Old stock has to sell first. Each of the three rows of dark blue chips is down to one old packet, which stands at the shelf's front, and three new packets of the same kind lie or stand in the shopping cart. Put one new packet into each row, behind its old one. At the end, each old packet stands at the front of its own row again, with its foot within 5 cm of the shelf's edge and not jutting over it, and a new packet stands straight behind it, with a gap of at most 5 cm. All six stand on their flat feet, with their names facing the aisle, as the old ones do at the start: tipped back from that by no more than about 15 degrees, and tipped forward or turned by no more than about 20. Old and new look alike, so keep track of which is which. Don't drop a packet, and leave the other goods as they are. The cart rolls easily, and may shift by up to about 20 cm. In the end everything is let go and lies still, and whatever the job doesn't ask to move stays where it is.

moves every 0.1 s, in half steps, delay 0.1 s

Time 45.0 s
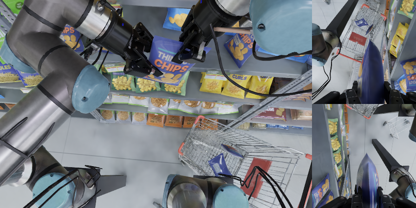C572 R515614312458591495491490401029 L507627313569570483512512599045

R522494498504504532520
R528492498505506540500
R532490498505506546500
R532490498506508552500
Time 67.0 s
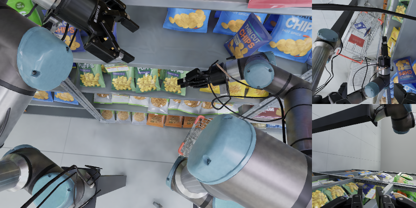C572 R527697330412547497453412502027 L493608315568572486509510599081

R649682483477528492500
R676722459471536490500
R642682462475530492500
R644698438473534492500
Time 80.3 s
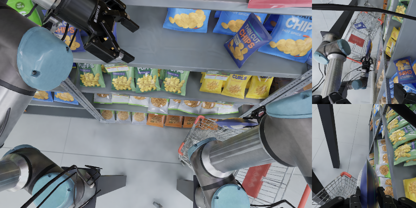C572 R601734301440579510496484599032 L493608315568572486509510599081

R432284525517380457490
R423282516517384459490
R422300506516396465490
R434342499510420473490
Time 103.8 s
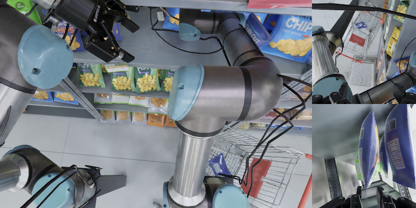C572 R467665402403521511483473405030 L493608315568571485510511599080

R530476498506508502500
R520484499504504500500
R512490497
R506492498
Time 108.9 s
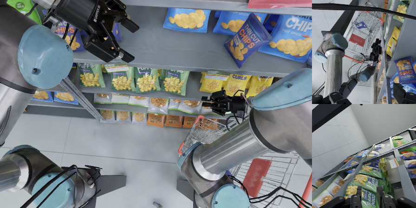C572 R555730319409536522480417551030 L493608315568571485510511599080

R514654327412508524500
R495640318410506528500
R476630309408506531500
R463612316414504530500
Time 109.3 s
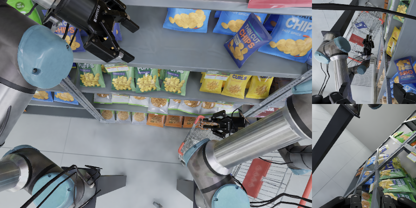C572 R558749299406532513490440579030 L493608315568571485510511599080

R457586343426502525500
R462558382445500520500
R473534424465500513500
R483520457480500507500
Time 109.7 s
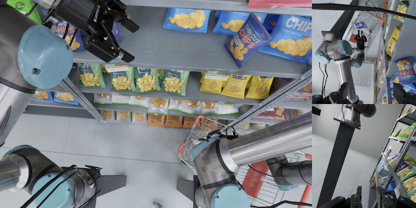C572 R554761279403525505497467594030 L493608315568571485510511599080

R490510477490500505500
R495506488
R498502494
hold
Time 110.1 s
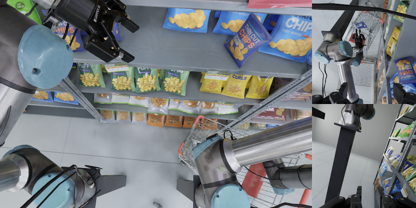C572 R552762275403522504497473596030 L493608315568571485510511599080

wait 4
R504510500498498496500
R518538493497492490500
R537584485493484482500
R562638476490472471500
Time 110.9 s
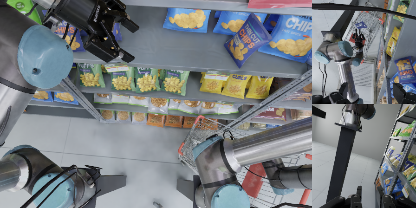C572 R552764275403523502496474597030 L493608315568571485510511599080

R590694470485464459500
R616746466480456445500
R596702475485464455500
R613732478482460445500
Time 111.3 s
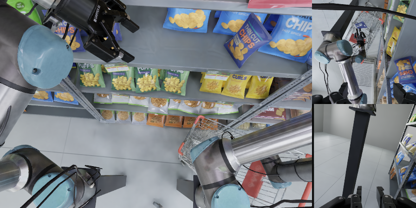C572 R562785271408538488479482596030 L493608315568571485510511599080

R627760481481458437500
R605712486484466447500
R622742491483464437500
R632762499483464427500
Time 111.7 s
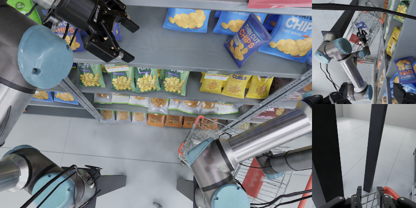C572 R575813268423556470461496592030 L493608315568571485510511599080

R606710500488472441500
R615728506487470431500
R617732512489470425500
R591682512492476438500
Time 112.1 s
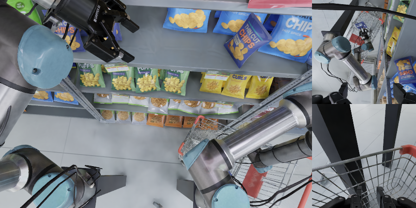C572 R590841268445572457450514586030 L493608315568571485510511599080

R593686515493478432500
R587678518497480432500
R583672518499482430500
R573656517501484432500
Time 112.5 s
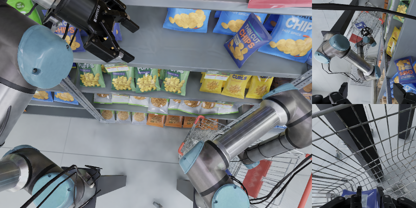C572 R601865270472582450448531580030 L493608315568571485510511599080

R557626514502486440500
R541590511503490454500
R525556508502494470500
R514532505503496484500
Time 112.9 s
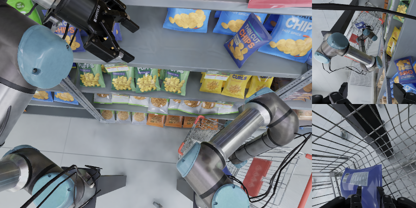C572 R609881271497586450453543577030 L493608315568571485510511599080

R506516504501498492500
R504508502
R502504502
hold
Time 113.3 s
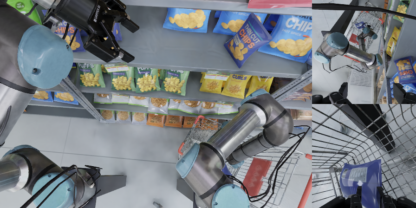C572 R610884271501587450455545577030 L493608315568571485510511599080

hold
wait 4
R502508496500500498516
R503516492500500498516
R505526486500498496533
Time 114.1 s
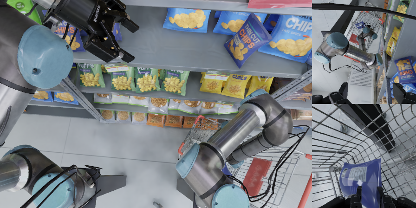C572 R610884272502587450455545577030 L493608315568571485510511599080

R505530484500498496533
R507534481500498496536
R507534481498498496533
R507538479498498496526
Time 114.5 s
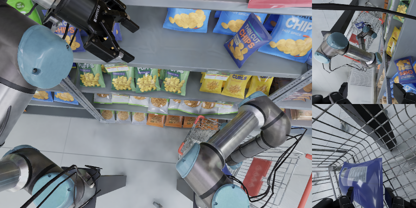C572 R611888270504587450455546576061 L493608315568571485510511599080

R506540477498498496522
R506540475500498498509
R504536478500500498506
R504538476
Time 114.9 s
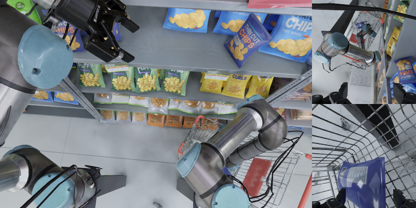C572 R612892268506586450455547576085 L493608315568571485510511599080

R502538476
R502540476
R502534478
R506516477500500500495
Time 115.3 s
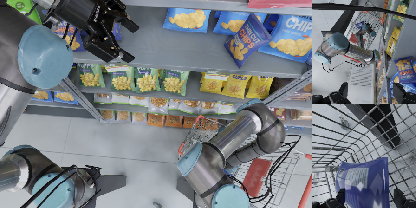C572 R612897265506586450455547576085 L493608315568571485510511599080

R510498477500500500495
R514482475500500500495
R516472473
R516470475
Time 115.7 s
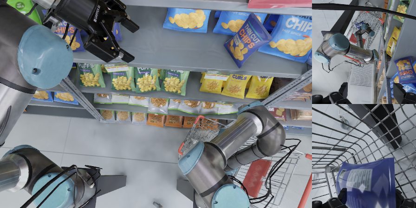C572 R613898262506586450455547576080 L493608315568571485510511599080

R518466477500500500495
R519464479500500500495
R519464479500500500495
R519462479500500500490
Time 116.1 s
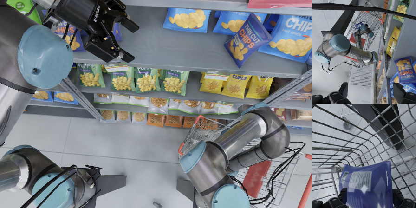C572 R614894259506586450455547576078 L493608315568571485510511599080

R520462476500500500494
R518464477500500500495
R520464474500500500490
R520464473500500500494
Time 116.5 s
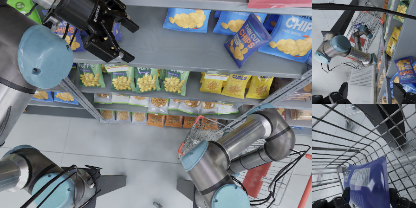C572 R616890256506586450455547576070 L493608315568571485510511599080

R520466473500500500495
R522468470500500500490
R522468470500500500494
R522470470500500500495
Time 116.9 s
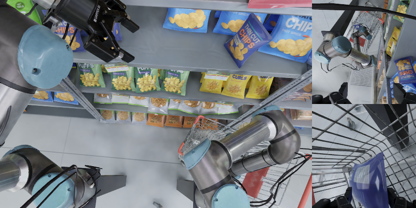C572 R619886253506586449455547575065 L493608315568571485510511599080

R518476477500500500480
R515482483500500500484
R511490487500500500460
R507496491500500500460
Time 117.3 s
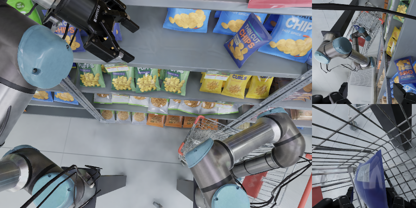C572 R620883250506586449454547575054 L493608315568571485510511599080

R506500494500500500460
R504500496500500500460
R502500498500500500469
R502500498500500500480
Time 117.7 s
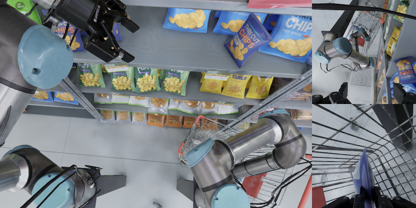C572 R621883249506586449454547575019 L493608315568571485510511599080

R500500498500502500483
R500500498500502500484
R500488500500502500484
R500476500500500500485
R500476500
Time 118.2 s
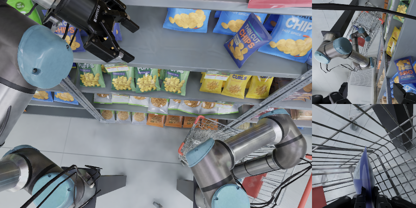C572 R621883249506586449455547576015 L493608315568571485510511599080

R502468502
R502462502
R502458502500500498487
R502452502500500498488
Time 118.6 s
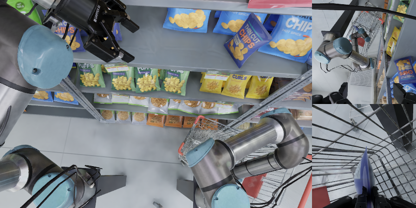C572 R621879249505586449455547576012 L493608315568571485510511599080

R502454502500500500488
R502464502
R502476502
R502486502
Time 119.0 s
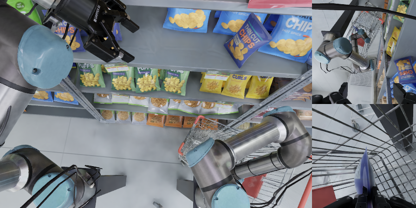C572 R621874249506586449455547576011 L493608315568571485510511599080

R502492502
R502496502
hold
hold
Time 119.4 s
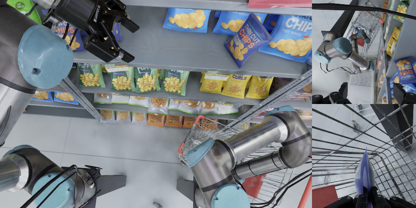C572 R621873249505586449455547575010 L493608315568571485510511599080

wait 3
R504494506500498500490
R515472517500490504490
R529436538501478512490
R544392559501462520491
R552348581502448528491
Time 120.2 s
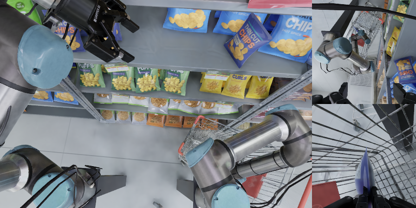C572 R623869251506586450451546574009 L493608315568571485510511599080

R549306595502436534491
R537272604503426540491
R522314581502440532491
R504300578502436534491
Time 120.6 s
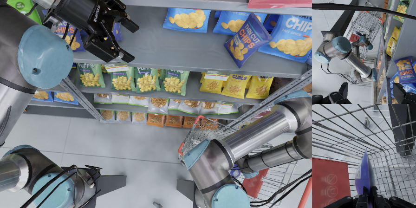C572 R630848262507588452429538559009 L493608315568571485510511599080

R481288572503432536491
R461270567501426538491
R442262558501422540491
R425274545501424538491
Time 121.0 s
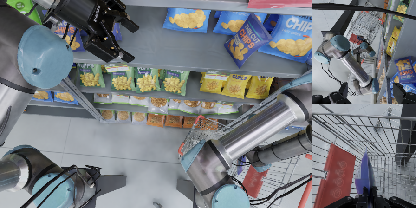C572 R629823271507589455411525537009 L493608315568571485510511599080

R418300530501430536491
R421336518500440530491
R436380509500456522491
R456424503501470514491
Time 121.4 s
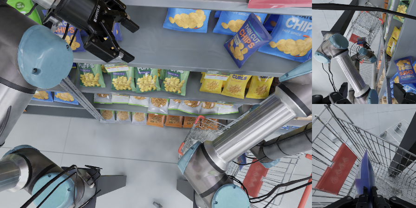C572 R621798276506590457401511509009 L493608315568571485510511599080

R472456500501484508491
R484478499500492504491
R490488499
R494494498
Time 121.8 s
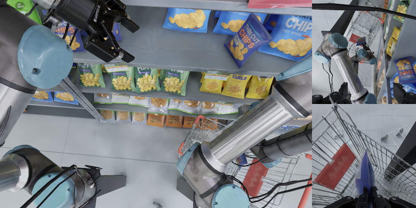C572 R617791276506591458400507500009 L493608315568571485510511599080

R496498498
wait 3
R502496504500498502491
R507482516502494504491
R514458533507490508491
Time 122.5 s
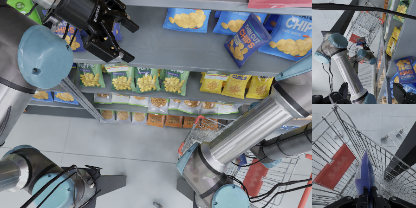C572 R616791276506591458400506499009 L493608315568571485510511599080

R524430552511482511491
R527398572515476515491
R528364586517468519491
R523330597522462523491
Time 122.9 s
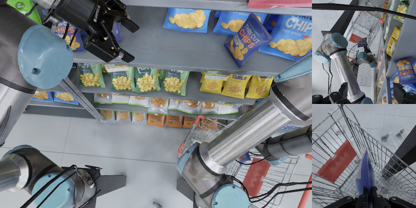C572 R618783281504592462400502493009 L493608315568571485510511599080

R511300599526456524491
R495272595528452524491
R476250586530448524491
R474304562523460518491
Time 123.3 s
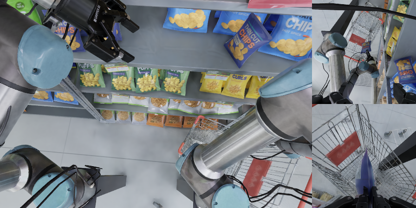C572 R620761293501596472403493475009 L493608315568571485510511599080

R457296549525458518491
R438290536525458516491
R418274526527454518491
R399268513529452516491
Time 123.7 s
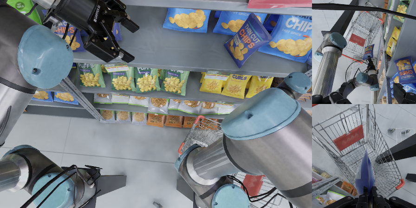C572 R615735300497598482410489457009 L493608315568571485510511599080

R386278502529452514492
R383298490529456512492
R388328482525460510492
R402362481521468509492
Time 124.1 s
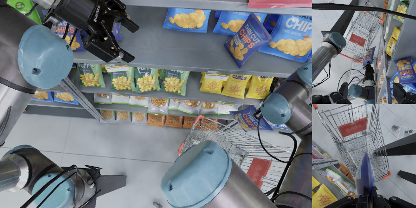C572 R603709301493599493421490439009 L493608315568571485510511599080

R425402483514476505492
R451438487510484503492
R472464494506490502492
R488480497
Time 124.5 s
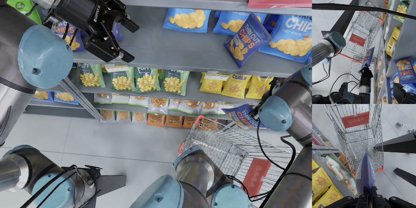C572 R593695299491600499429492430009 L493608315568571485510511599080

R496490500
R500494500
R500496502
hold
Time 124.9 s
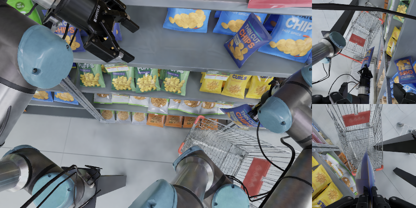C572 R591694299490600500430493429009 L493608315568571485510511599080

hold
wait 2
R497486510502498500492
R483444541510486501492
R458382583522470504492
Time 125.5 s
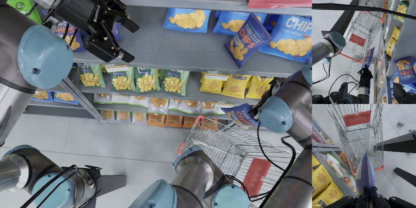C572 R591693299490600500431493428008 L493608315568571485510511599080

R421310624536452505492
R427332607532458506492
R390282622541446507492
R410334587530458506492
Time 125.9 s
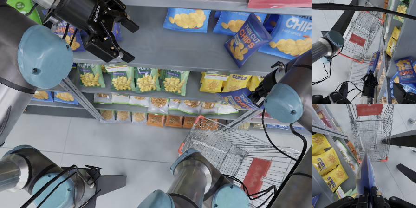C572 R585675311488599510442501418008 L493608315568571485510511599080

R372286591539448507493
R396336566528460504494
R360294564537450507495
R335272552539444507500
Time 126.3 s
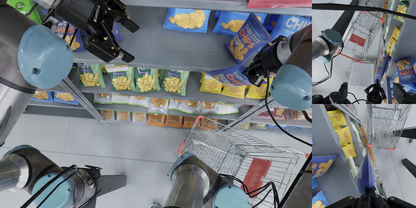C572 R572653322482596521459512410004 L493608315568571485510511599080

R364314536532454506496
R361318522530454506496
R388358510525464506496
R420400504516474505496
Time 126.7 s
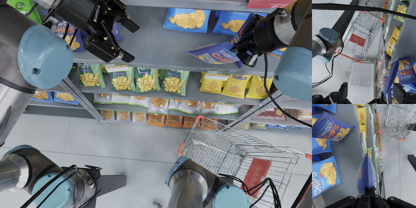C572 R555629328475592530477525406004 L493608315568571485510511599080

R448438502510484503496
R472468500506492502496
R486486499
R494494500
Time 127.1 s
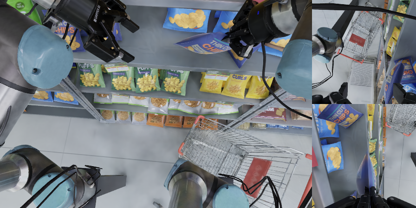C572 R547619328470590533485530406004 L493608315568571485510511599080

R496498500
R498498500
hold
hold
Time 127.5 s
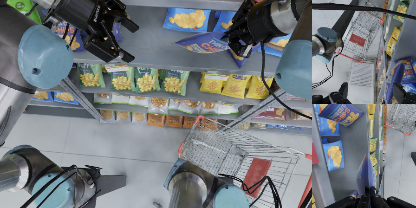C572 R547618328470589534485530406004 L493608315568571485510511599080

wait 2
R492498497494500500497
R465488490482500503497
R428476479464500503497
R387464464446500502497
R356452448433500495497
R341446431427500485497
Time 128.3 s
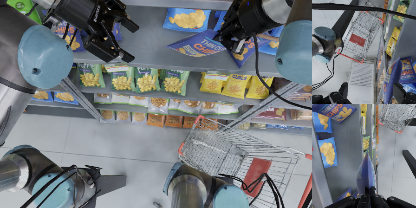C572 R539616326469592522485518403004 L493608315568571485510511599080

R340446419426500477497
R358452420436498472497
R391464432450498473497
R428478451469498480497
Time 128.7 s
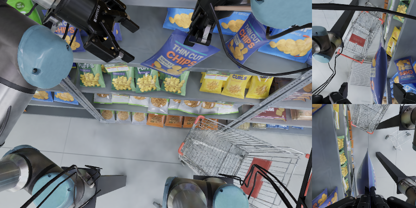C572 R520609318476597494485490402004 L493608315568571485510511599080

R460488471481498487497
R479494483489500493497
R491498493496500496497
R496500496
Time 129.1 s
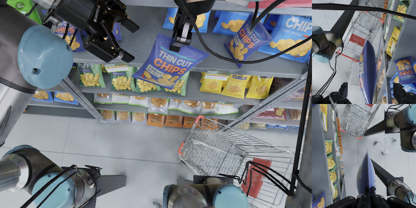C572 R514607313482597484485481403004 L493608315568571485510511599080

hold
hold
hold
hold
